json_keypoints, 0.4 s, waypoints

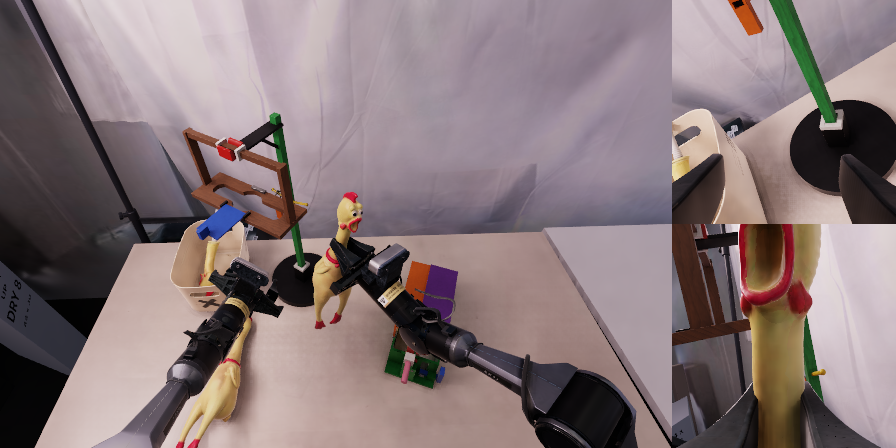R 397 36 371, 74 62 25, 67 -72 -18, 18. L 417 224 242, 90 -16 -41, -34 -85 -40, 69. Camera -63 51 894, 70 -1 -71, -3 -100 -2
{"right": {"points": [308.5, -38.8, 341.6, 384.7, 49.8, 374.9, 410.3, 22.2, 367.9]}, "left": {"points": [309.5, 244.0, 291.7, 402.1, 186.3, 224.7, 432.2, 262.4, 260.1]}}

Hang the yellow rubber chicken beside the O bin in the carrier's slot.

{"right": {"points": [308.4, -38.9, 341.5, 390.7, 43.1, 373.1, 404.1, 28.6, 369.4]}, "left": {"points": [407.2, 216.5, 169.6, 488.6, 129.5, 122.2, 528.1, 210.4, 127.2]}}
